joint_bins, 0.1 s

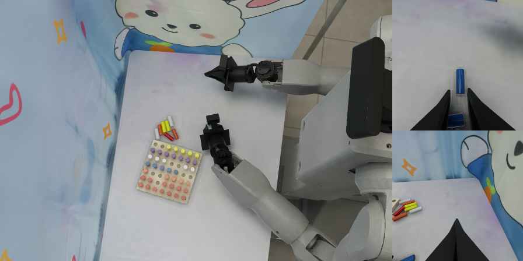R joints 32 -8 -1 125 -9 -26 -4, 439 -248 141, 92 0 -39, -1 -100 -2, 0. L joints -7 15 -33 -104 -17 32 41, 403 -95 30, 28 -71 -64, -93 -36 -1, 24. Camera 396 278 1399, 4 -25 -97, -99 -16 0

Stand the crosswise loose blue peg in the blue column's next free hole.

128 128 128 128 128 128 128 0 128 127 128 130 128 127 128 70
